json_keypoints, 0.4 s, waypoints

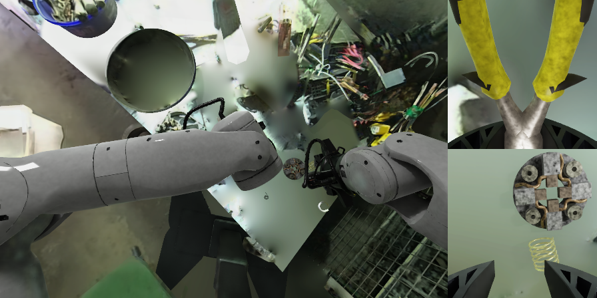R 394 -161 58, 0 0 -100, 90 44 0, 33. L 442 81 47, 23 9 -97, -66 74 -9, 29. Camera 335 78 621, 13 3 -99, 17 -99 -1
{"right": {"points": [393.5, -160.7, 177.7, 370.1, -173.1, 57.7, 418.0, -149.3, 57.8]}, "left": {"points": [414.1, 70.7, 162.8, 425.4, 99.6, 44.4, 457.9, 63.3, 48.7]}}

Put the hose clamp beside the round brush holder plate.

{"right": {"points": [345.6, -187.7, 176.3, 312.9, -185.0, 56.4, 377.6, -189.6, 56.2]}, "left": {"points": [407.0, 62.4, 132.2, 412.6, 98.0, 13.1, 455.7, 48.9, 18.5]}}
